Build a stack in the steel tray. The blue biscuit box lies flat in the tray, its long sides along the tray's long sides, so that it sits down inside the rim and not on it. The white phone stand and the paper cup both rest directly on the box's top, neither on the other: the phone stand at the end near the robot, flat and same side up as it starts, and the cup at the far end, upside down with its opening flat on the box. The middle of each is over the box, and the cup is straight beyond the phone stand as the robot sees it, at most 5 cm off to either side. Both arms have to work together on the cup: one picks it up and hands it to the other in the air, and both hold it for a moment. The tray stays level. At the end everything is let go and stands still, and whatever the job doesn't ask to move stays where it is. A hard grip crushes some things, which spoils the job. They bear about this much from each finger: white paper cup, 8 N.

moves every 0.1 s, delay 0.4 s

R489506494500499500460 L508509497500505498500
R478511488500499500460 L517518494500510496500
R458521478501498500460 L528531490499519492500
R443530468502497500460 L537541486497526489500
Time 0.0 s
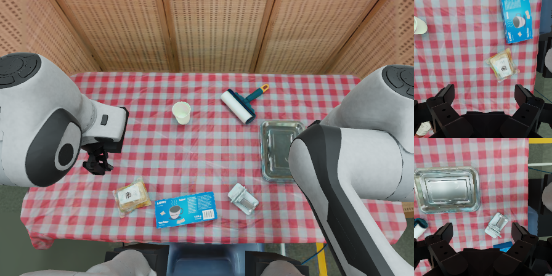C568 R558647287499600497492497400085e550560170 L432646294499600500494500400085e425561175

R431537461504496499460 L541546483495532486500
R427541456505495499460 L542547483494536484500
R427542454506494499460 L540546484492538484500
R428542454506494500462 L539544485490539484500
R429542455506494500471 L537543486489539486500
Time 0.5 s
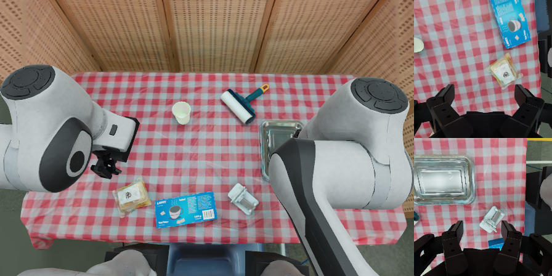C568 R546652282499600496495496400051e551561168 L439652292505600499476500403085e423560177

R430542456506494500479 L537543487488539487500
R430543457506494500488 L537543489486539489500
R430543458505494500500 L537542491485539490500
R429545459503495500500 L538546492484539492500
R428547459501495500500 L539550492483539493500
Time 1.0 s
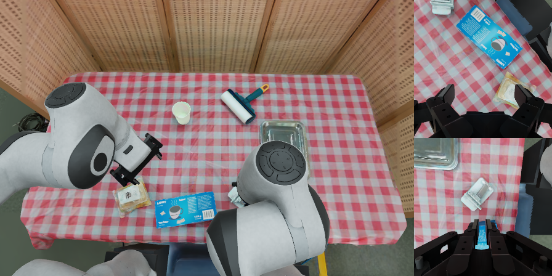C568 R517666266500600501505501400007e557566160 L453667285519597483434500425085e417556190

R436553464e457468560 L536556492483534495500
R441556468e444469569 L532560493484529497500
R458554477496500501499 L522555496488519499500
R471550486495501501499 L515550499492511500500
R483536493495502501499 L509534502496506500500
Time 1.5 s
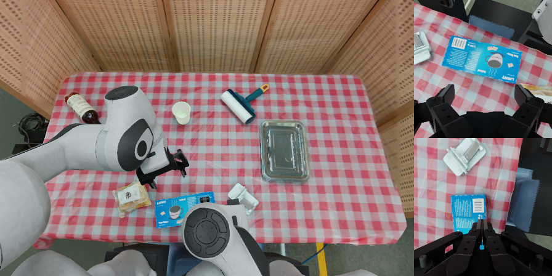C568 R491680251499600510514510401001e559563166 L466682280516590460406501465085e424552214

R490523497496502501499 L505519503498503499500
R493512499497502501499 L504508503
R495505499 L505502502
R496503499 L505501501
R497502500 L504502500
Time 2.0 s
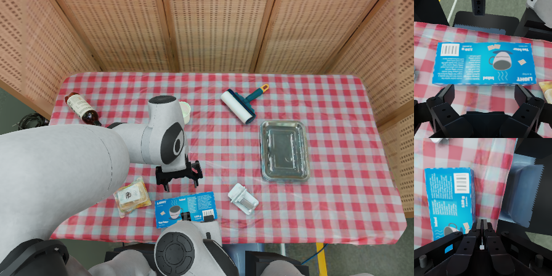C568 R480697244499600508515508402001e545555183 L472699278506585448401498485085e439556235

R499502500 L503502499
R500502500 L502502499
R500502500 L501502499
L501502499
hold
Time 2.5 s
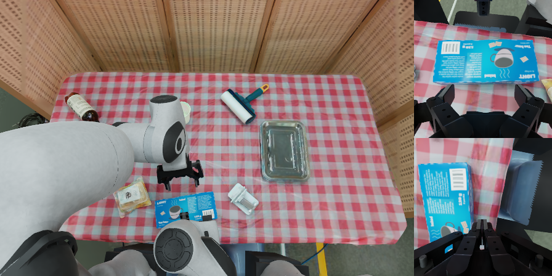C568 R478698244499600507514507401001e542555187 L473699279507585448401500486085e440556236

hold
hold
hold
hold
hold
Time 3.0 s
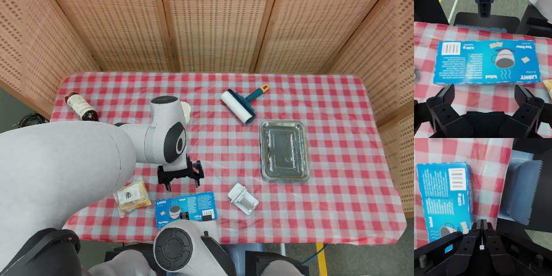C568 R478698244499600507514507401001e542554188 L473700278507585447401500486085e441557237

R499509501 L497509500
R498518501500498500499 L495518499500498500500
R498531500 L494531499
R499541498 L493540497
R499545496496500501499 L493544496
R498546494495501502499e499516641 L494545496
R496542498494501503499e503521632 L497537493
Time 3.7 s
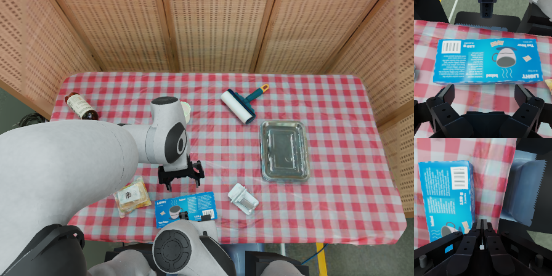C568 R478701245499599510516510402001e539554194 L473703279508585448401500485085e443558239

R496541503495502503499e501526620 L500530491
R500537509496502502499e499526601 L502518490
R503534512497502500499e497525582 L502509489
R505529510497502499499e495521561 L501503492
R504522507497502498499 L500500494
